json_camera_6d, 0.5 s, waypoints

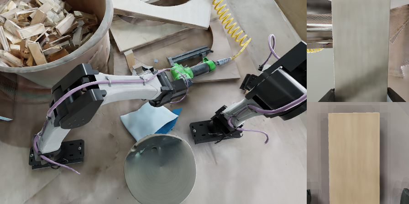R 440 -63 746, 18 -1 98, 89 43 -16, 69. L -60 -130 672, -44 -66 60, -88 45 -15, 34. Camera 697, 0 -35 -94
{"right": {"position": [0.440, -0.063, 0.746], "rotation": [0.418, -0.904, -0.091, 0.890, 0.427, -0.160], "gripper": 0.069}, "left": {"position": [-0.060, -0.130, 0.672], "rotation": [0.169, 0.599, 0.783, -0.880, 0.449, -0.154], "gripper": 0.034}}

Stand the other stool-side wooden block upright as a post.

{"right": {"position": [0.440, -0.063, 0.746], "rotation": [0.411, -0.907, -0.088, 0.893, 0.420, -0.160], "gripper": 0.028}, "left": {"position": [-0.060, -0.130, 0.672], "rotation": [0.161, 0.601, 0.783, -0.880, 0.447, -0.162], "gripper": 0.069}}
